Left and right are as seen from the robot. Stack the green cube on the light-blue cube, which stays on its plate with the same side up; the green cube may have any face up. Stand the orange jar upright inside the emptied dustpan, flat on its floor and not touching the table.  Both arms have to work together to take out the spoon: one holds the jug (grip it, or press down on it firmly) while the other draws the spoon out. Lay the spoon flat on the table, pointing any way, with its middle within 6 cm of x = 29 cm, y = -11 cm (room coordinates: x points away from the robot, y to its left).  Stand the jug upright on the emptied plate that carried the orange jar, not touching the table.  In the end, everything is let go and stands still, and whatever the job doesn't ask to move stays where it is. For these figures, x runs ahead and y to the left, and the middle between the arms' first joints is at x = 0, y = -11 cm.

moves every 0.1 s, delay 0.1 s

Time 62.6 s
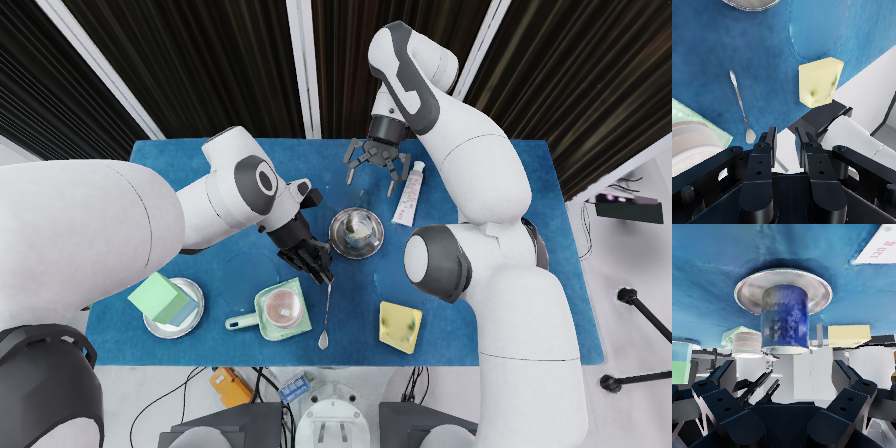C568 R518685344473549417595500469085e552633288 L495682293549571449577437487019e440555242

hold
hold
hold
hold
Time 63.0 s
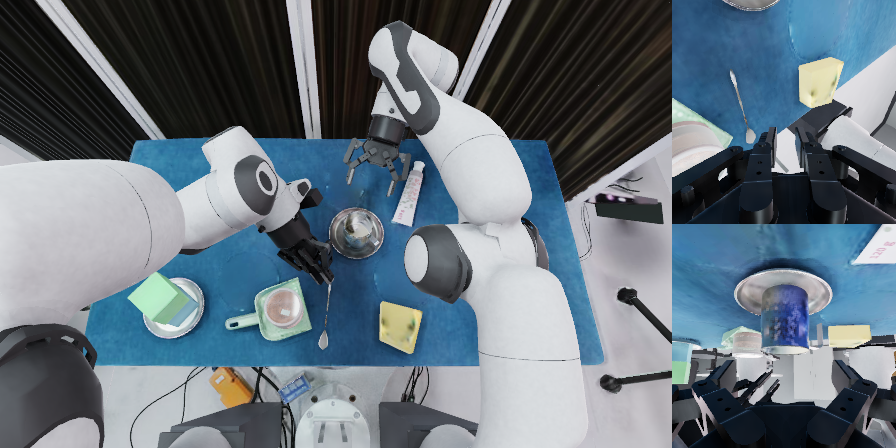C568 R518685344473549417595500469085e552633288 L495682293549571449577437487019e440555242

hold
hold
hold
hold
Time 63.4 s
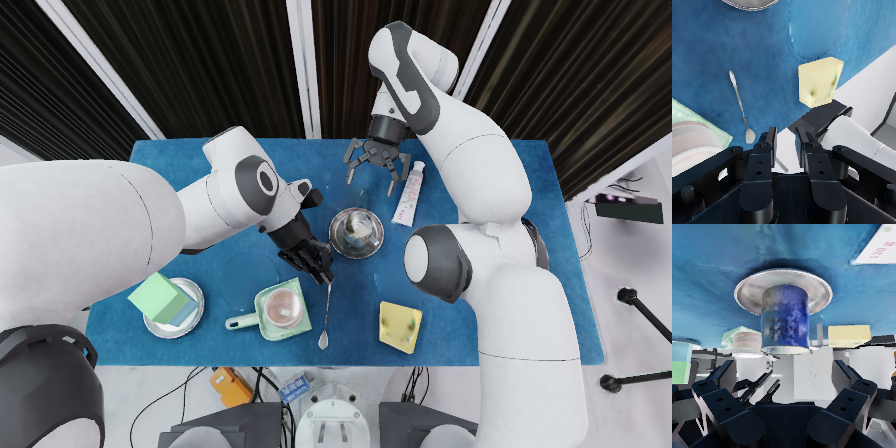C568 R518685344472549417595500469085e552633288 L495682293549571449577437487019e440555242

hold
hold
hold
